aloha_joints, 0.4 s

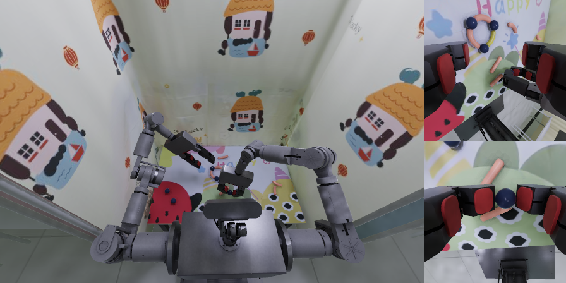R joints 26 100 127 69 -31 48 59, 370 -51 57, 4 14 -99, -25 -96 -14, 5. L joints -6 97 -66 -20 -67 104 -21, 526 91 180, -9 -64 -77, -16 -75 64, 106. Camera -124 56 1162, 65 -1 -76, -2 -100 0
[-0.107, 1.696, -1.160, -0.348, -1.177, 1.812, -0.371, 1.00, 0.451, 1.738, 2.210, 1.208, -0.533, 0.836, 1.022, 0.04]

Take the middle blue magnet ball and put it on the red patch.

[-0.102, 1.691, -1.160, -0.353, -1.176, 1.813, -0.371, 1.00, 0.409, 1.722, 2.088, 1.134, -0.206, 0.862, 1.096, 0.00]
